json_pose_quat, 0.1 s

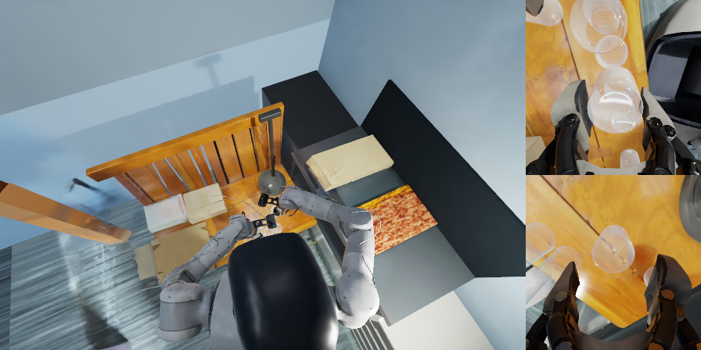R 435 -68 101, 9 25 -96, 94 -35 0, 75. L 301 18 134, 9 -41 -91, -98 -21 0, 51. Camera 57 11 1359, 42 -1 -91, -4 -100 -1
{"right": {"position": [0.435, -0.068, 0.101], "rotation": [0.076, -0.813, -0.566, -0.110], "gripper": 0.075}, "left": {"position": [0.301, 0.018, 0.134], "rotation": [0.134, 0.760, -0.614, 0.165], "gripper": 0.051}}

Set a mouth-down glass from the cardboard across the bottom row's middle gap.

{"right": {"position": [0.434, -0.067, 0.099], "rotation": [0.076, -0.813, -0.567, -0.110], "gripper": 0.076}, "left": {"position": [0.300, 0.016, 0.134], "rotation": [0.135, 0.759, -0.616, 0.165], "gripper": 0.011}}
